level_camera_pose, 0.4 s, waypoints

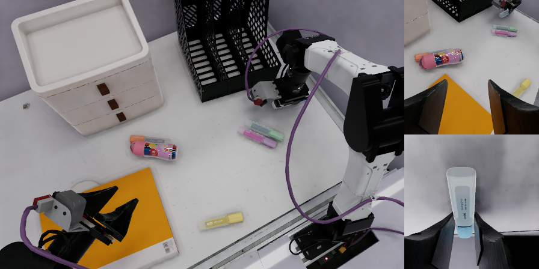R 284 747 414, 1 100 -3, -29 3 96, 24. L -165 562 88, 51 15 85, 85 -22 -47, 54. Camera 761, 0 93 37, 100 0 0
R571687354501600497471503596024 L459641272551515585585478453054

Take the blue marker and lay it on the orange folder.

R570680353496600501473498596000 L469632275581503558558494419054
